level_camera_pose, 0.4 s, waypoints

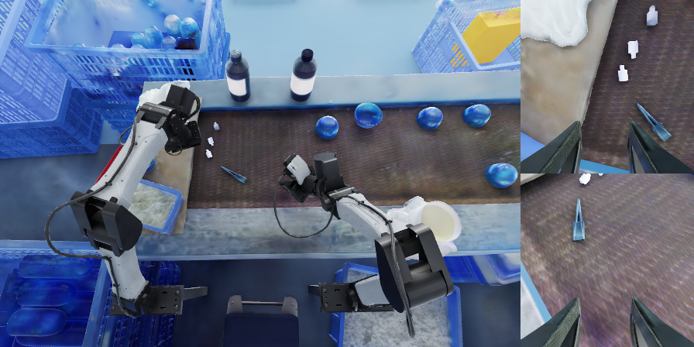R 71 817 304, -64 65 41, 60 8 80, 41. L -238 740 402, -6 96 28, 96 -3 29, 39. Camera 918, -2 93 37, 100 2 0
R518704326436565541560508580041 L441685351494596528596497529039

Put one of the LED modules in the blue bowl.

R518698328434559546558503581042 L446694358492596526594499535038
